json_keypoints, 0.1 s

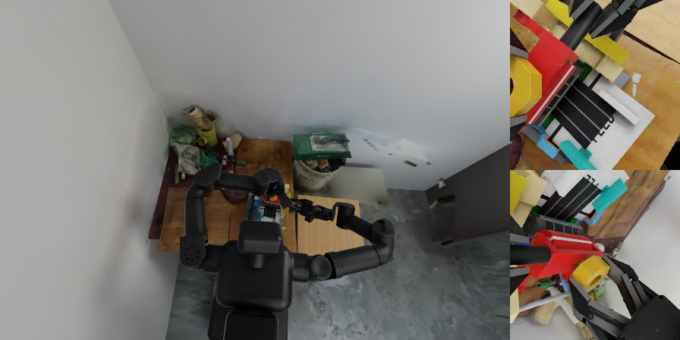R 365 -171 215, 35 88 -31, 75 -7 66, 23. L 380 -67 252, 0 0 -100, -53 85 0, 52. Camera -85 14 1424, 47 2 -88, 9 -100 2
{"right": {"points": [322.7, -276.5, 252.4, 348.8, -169.3, 200.6, 381.0, -172.1, 228.7]}, "left": {"points": [379.8, -66.8, 371.8, 360.8, -36.5, 251.8, 399.2, -97.4, 251.9]}}

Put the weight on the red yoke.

{"right": {"points": [322.8, -276.7, 252.5, 349.2, -169.5, 201.1, 380.7, -172.3, 228.5]}, "left": {"points": [378.9, -66.7, 370.9, 364.1, -44.1, 250.9, 394.1, -89.6, 251.0]}}
